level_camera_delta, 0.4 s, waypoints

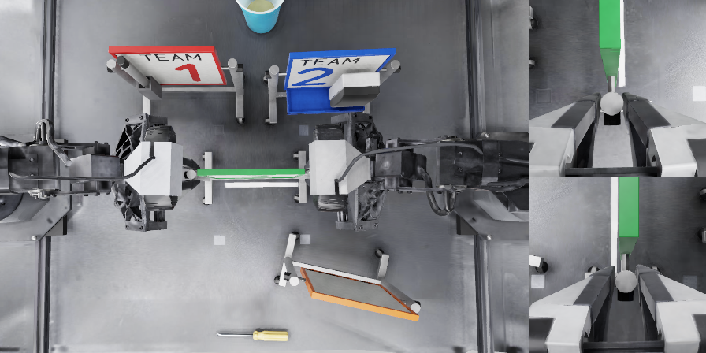R 68 546 25, -57 82 -2, -4 -1 100, 14. L -110 550 23, 57 82 1, 1 1 -100, 14. Camera 722, 0 100 4, 100 0 0

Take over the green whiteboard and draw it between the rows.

R510505501500500498486 L501502499499500500543
